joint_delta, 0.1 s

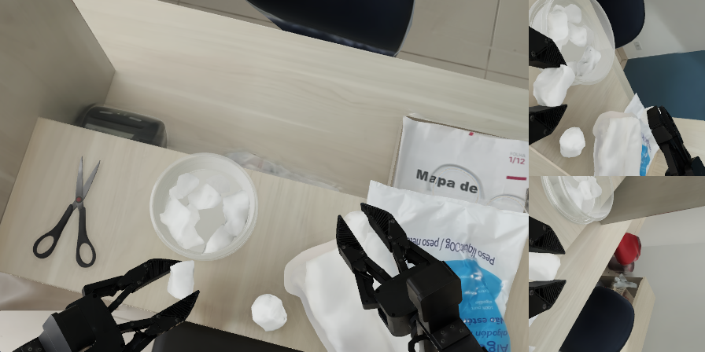R joints 29 -33 5 -153 -18 48 13, 341 -82 109, 65 57 -50, 67 -75 1, 30. L joints 73 28 11 -152 4 10 -22, 205 125 80, 63 -59 -50, -69 -72 -2, 41. Camera 199 7 898, 21 5 -98, 24 -97 0

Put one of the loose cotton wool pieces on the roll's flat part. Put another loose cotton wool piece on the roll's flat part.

R691453396460521369554482 L391551397460461604493472
